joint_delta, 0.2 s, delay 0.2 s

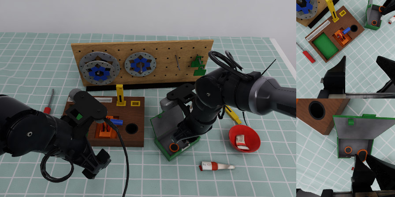R joints 34 105 -70 1 50 -4, 311 -91 57, 12 8 -99, 58 -81 1, 26. L joints -35 72 -45 -4 43 12, 235 144 124, 30 -24 -92, -65 -76 -1, 87. Camera 34 32 551, 63 -2 -78, 0 -100 3

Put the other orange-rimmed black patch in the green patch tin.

R488534465504512496474 L500500500500500500501
